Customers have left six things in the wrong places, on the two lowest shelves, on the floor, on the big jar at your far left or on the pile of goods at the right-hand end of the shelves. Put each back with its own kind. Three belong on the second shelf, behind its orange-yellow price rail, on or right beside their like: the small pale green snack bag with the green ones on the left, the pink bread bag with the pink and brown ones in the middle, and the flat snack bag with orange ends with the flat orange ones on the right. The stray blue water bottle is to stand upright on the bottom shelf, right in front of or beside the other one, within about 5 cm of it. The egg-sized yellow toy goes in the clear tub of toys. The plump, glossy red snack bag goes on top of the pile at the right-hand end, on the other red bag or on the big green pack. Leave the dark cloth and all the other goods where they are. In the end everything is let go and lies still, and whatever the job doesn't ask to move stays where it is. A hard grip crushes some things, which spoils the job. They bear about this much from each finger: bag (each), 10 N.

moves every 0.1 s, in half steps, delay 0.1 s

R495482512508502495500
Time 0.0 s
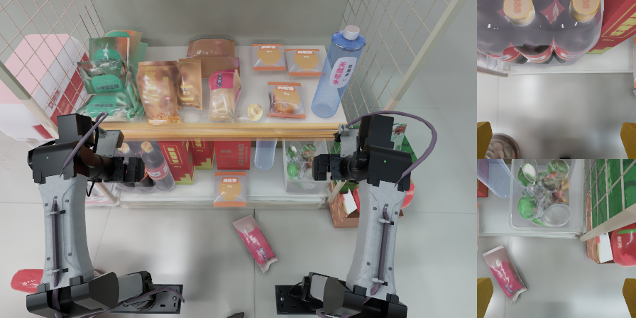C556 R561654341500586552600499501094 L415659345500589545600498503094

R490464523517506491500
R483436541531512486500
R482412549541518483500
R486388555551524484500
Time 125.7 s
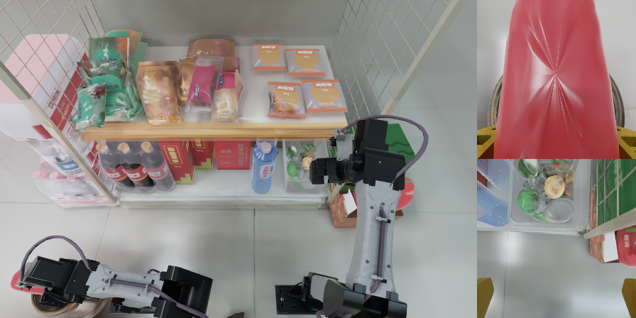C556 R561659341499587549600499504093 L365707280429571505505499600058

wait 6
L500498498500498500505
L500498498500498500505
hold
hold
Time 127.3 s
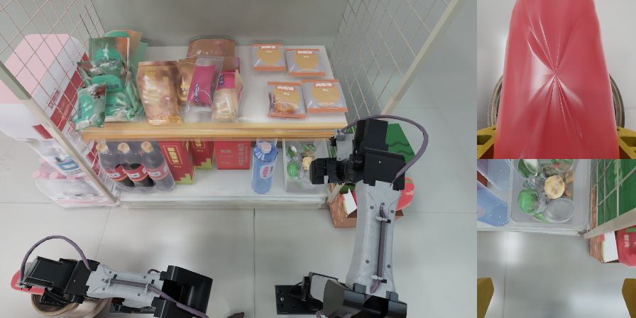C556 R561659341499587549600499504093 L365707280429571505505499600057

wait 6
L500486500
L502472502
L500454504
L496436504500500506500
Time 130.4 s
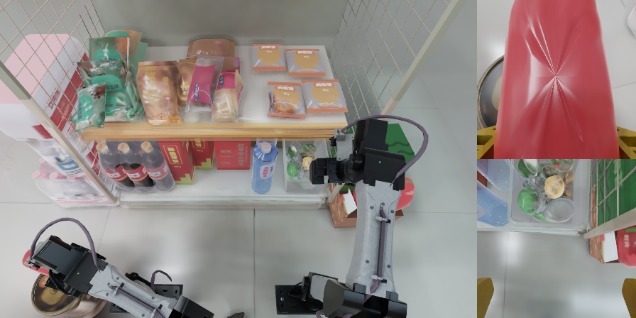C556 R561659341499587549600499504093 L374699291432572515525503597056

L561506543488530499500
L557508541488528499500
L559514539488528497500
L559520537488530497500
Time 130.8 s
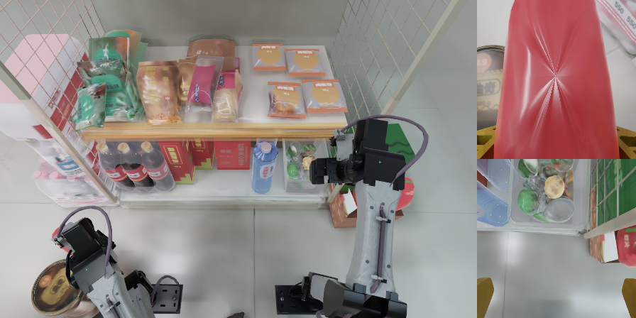C556 R561659341499587549600499504093 L385699302438574528549508587056

L565530537486530495500
L571538538484532495500
L576544534484530495500
L574548528484528497500
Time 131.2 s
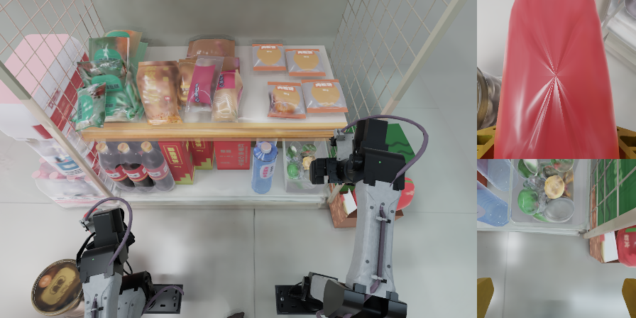C556 R561659341499587549600499504093 L399702312450577540571510570056

L575554520486524499500
L577560514486522499500
L582566508490520499500
L584570504494520502500
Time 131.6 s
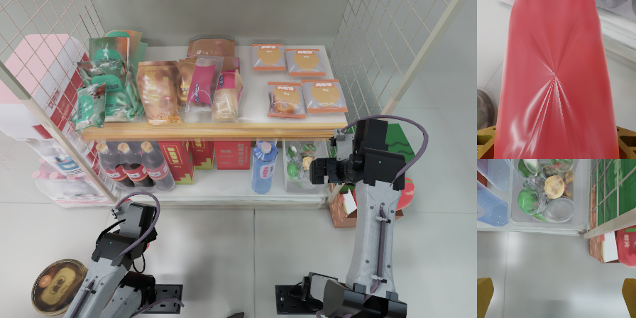C556 R561659341499587549600499504093 L415707320463580547585510551056

L592574497498520502500
L597576493502518502500
L597578489506516502500
L595578487510512503500
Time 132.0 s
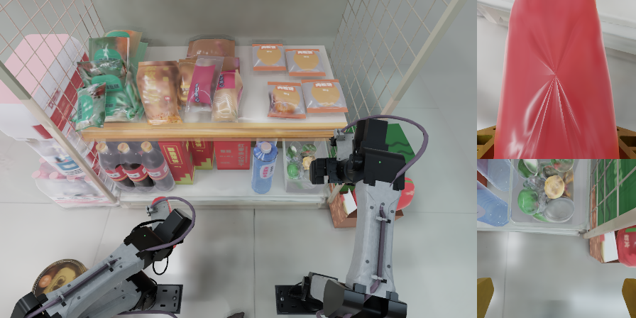C556 R561659341499587549600499504093 L438716324477581555595505532056

L589578485512510505500
L585576487516510505500
L577576490517508507500
L575574496519508508500
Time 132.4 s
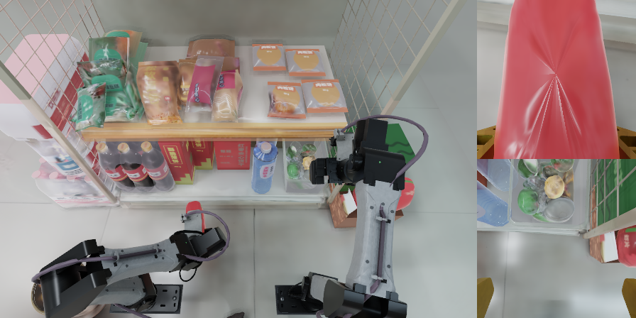C556 R561659341499587549600499504093 L461727324489578562598499519056

L560574505517504507500
L549570514515500507500
L521568516511498511500
L505568514507496511500
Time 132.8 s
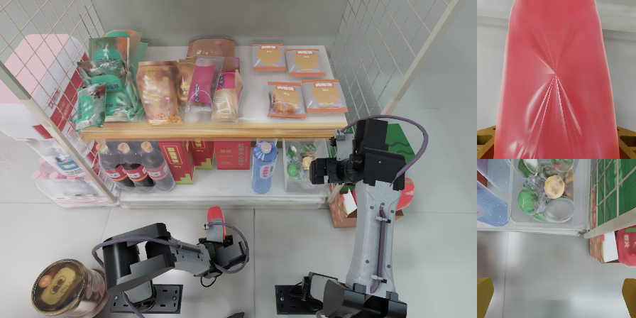C556 R561659341499587549600499504093 L476741325494574567599496514056

L489558509505496512500
L481552507505498512500
L476532504505498512500
L470516502503498512500
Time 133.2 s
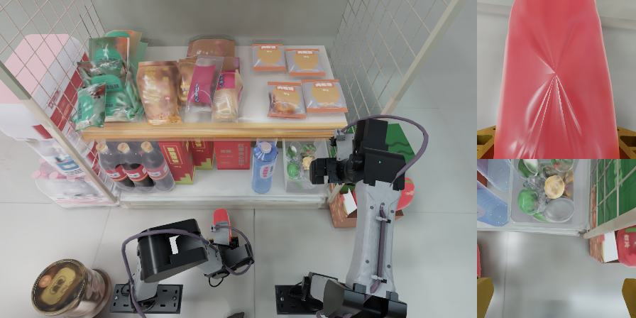C556 R561659341499587549600499504093 L480749326494573568599495514056

L470506502503496512500
L472504500503498512500
L472504500503498512500
L468506498503498512500
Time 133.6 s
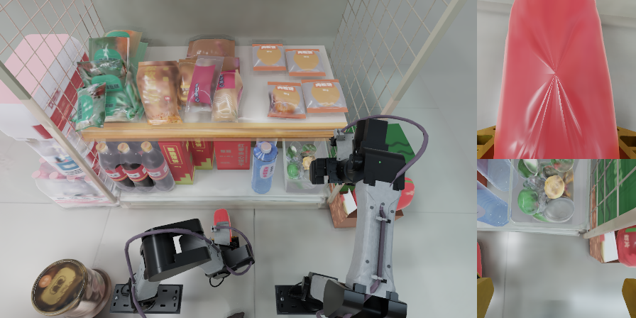C556 R561659341499587549600499504093 L481750326494573568599495514056

L470506498503498512500
L472506496501498510500
L476506496499498508500
L482506495
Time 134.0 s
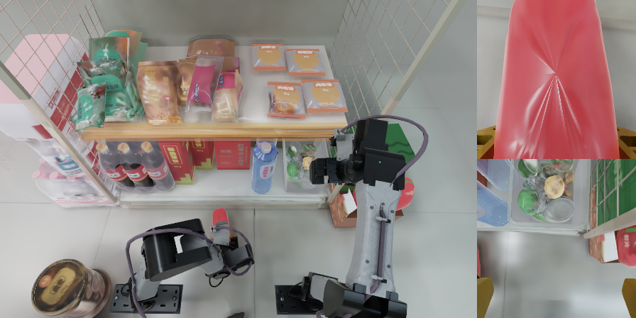C556 R561659341499587549600499504093 L479750327491571570599498515056

L490504495
L494502498
L496502500
hold
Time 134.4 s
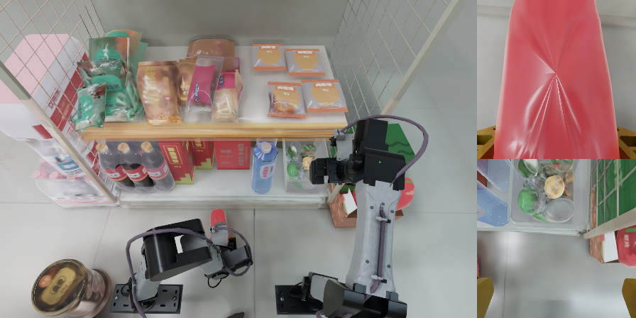C556 R561659341499587549600499504093 L477751327490571570599500515056

hold
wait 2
L500500498500500500516
L500500498500500500516
L502502498500500500509
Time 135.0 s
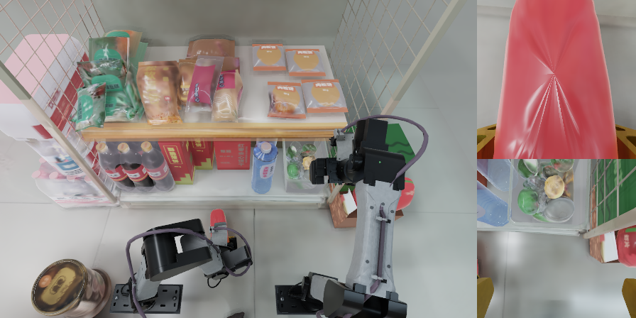C556 R561659341499587549600499504093 L477751327489571570599500515067

hold
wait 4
L503488492
L505476486
L514462481500502494500
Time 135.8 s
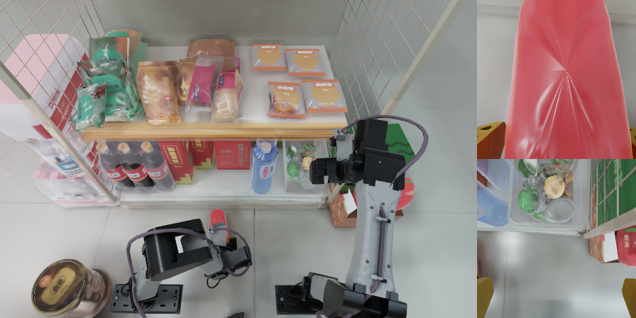C556 R561659341499587549600499504093 L475751326486571569599504516072

L525448482503502488500
L527444482505500486500
L527446482505500486500
R483516493 L531446484505498484500
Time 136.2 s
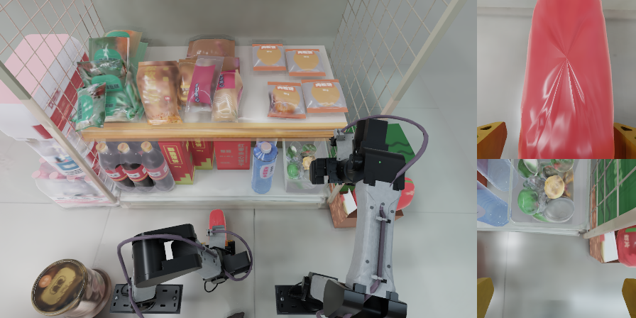C556 R561659341499587549600499504093 L473746321485572568599507515072

R463532487 L535444487505498484500
R440552477500502498495 L537438483505498482500
R428562470500504498495 L538432479505500482500
R419576464500508498494 L517418483501500482500
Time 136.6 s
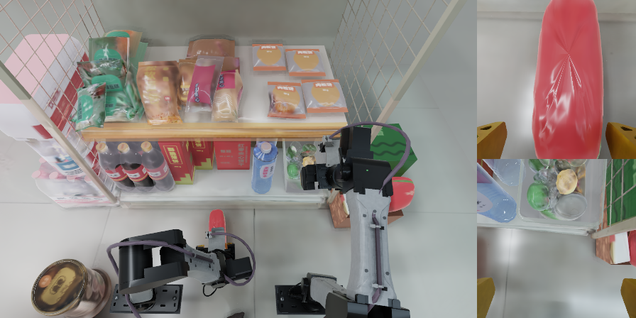C556 R553665340498587549600498508090 L473740317484571568599508515072

R415586461500510498500 L499406492497500482500
R413592459500512498500 L471400506491502483500
R417592459502514498500 L447406514485506487500
R421592460506516498500 L418416520481510492505
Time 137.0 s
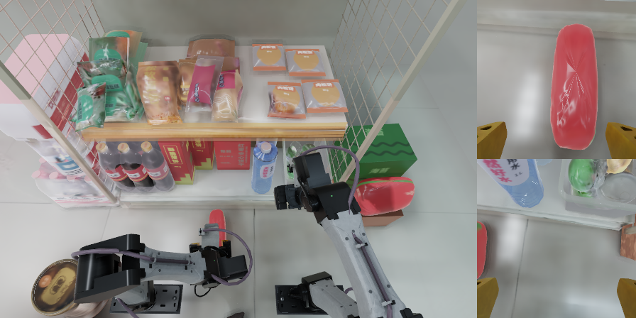C556 R538678334496587549599496514086 L471727316487572568599504515072

R421592462508516499500 L404428521476514498505
R423590462512516499500 L404436519478518500505
R425590464512516499500 L408440517480522500500
R425594464514518497500 L417444514482524501500
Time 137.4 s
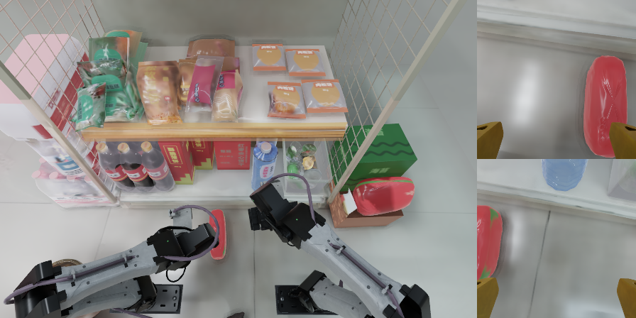C556 R518695326495585553598495518086 L451710322487578561598500520078

R425596464514516497500 L427442514486526499500
R427594464518516501500 L440434517492528495500
R429590464520516504500 L448428520496528494500
R431588463520516504500 L454430519500530494500
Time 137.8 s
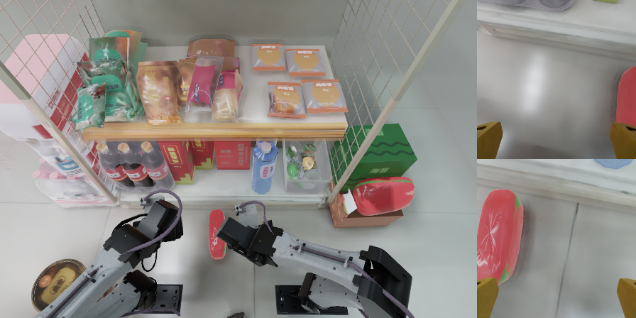C556 R501711319494582558598494519086 L432703324485583554597503523079

R433586465522516504500 L458432521502530494500
R442578469522514506500 L464436519504530494500
R450568474521512508500 L470438520508530495500
R457552481521512508500 L480446521510528495500
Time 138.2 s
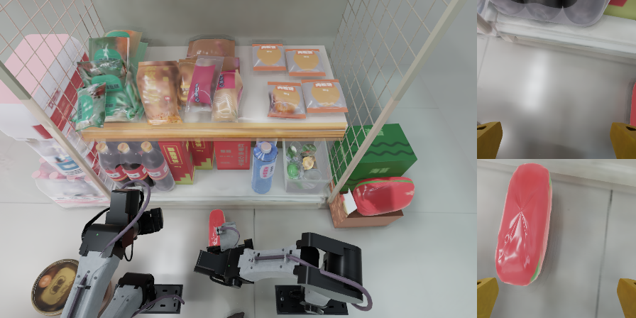C556 R487727311493577564598494518086 L420695326486584552597503522079

R461542485519510508500 L486450519510526495500
R470516496515508509500 L501458516510524495500
R476494504511508511500 L511464515512522497500
R483486509509506509500 L517470513512518497500
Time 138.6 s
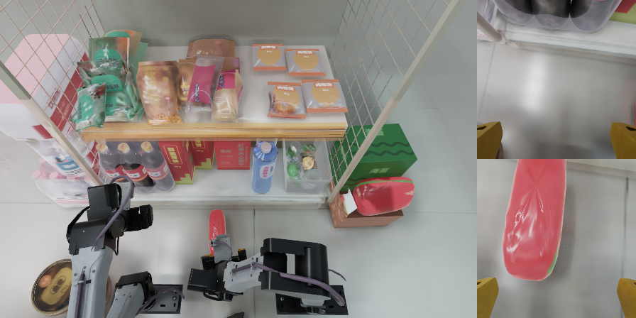C556 R483735308494573568599493516086 L415692327490585552599502517079

R485488507510504507500 L515470511512512497500
R488490505508502505500 L511470511512510497500
R488490505508502505500 L511472511512508495500
R490492503506502504500 L509478509508506497500
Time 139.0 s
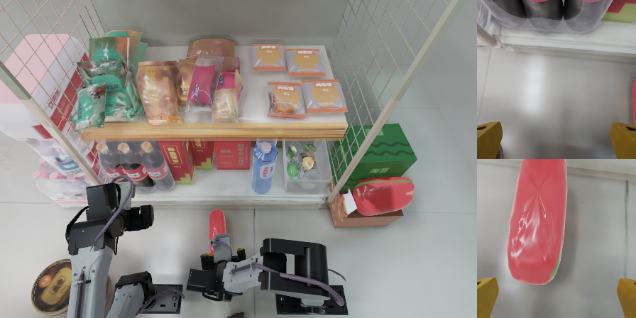C556 R482734309494572570599495514086 L416691327492584553599501513079

R494494504 L508486507506504498500
L504490504
L502494502
L500496502
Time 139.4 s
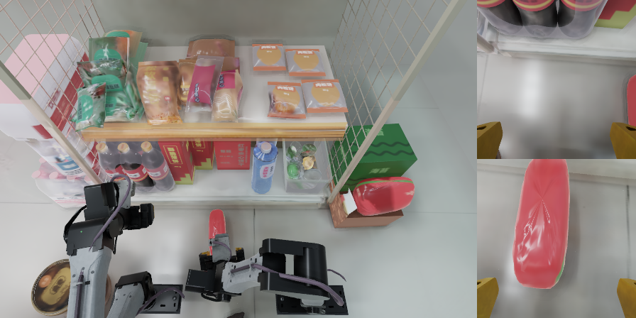C556 R481734309493570571599496513086 L417689328494583555599499511079

hold
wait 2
R484508505500506500500
R465516509500512500500
R468530524500512500500
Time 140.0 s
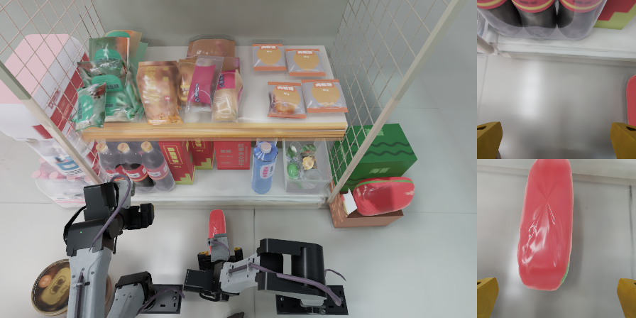C556 R478734310493570571599497512086 L417689328495583556599499511079

R483540537500512500500
R500548548498508496500
R506550557498504496500
R508548553498500494500
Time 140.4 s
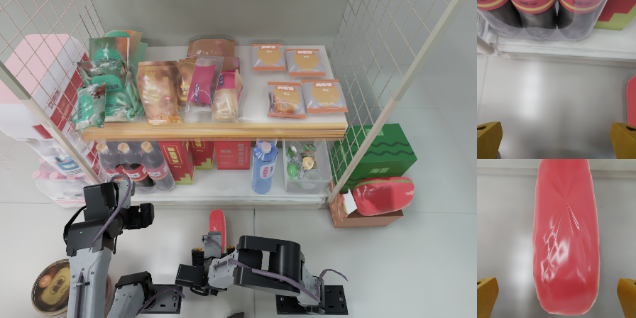C556 R473741315496569572600500506086 L417689328495583556599499511079

R513550545497496490500
R517546533495494486486
R518540527493494487486
R515528513493494489493
